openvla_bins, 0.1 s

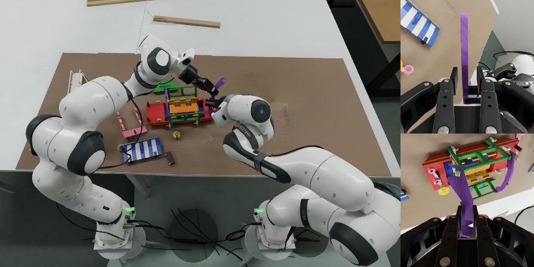R 50 -130 1028, -39 -19 90, -91 -9 -41, 19. L 58 -177 1030, 78 47 42, 38 19 -91, 30. Camera 1126, 2 -46 -89

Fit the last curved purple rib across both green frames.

128 128 128 128 128 128 0 128 128 128 128 128 128 87
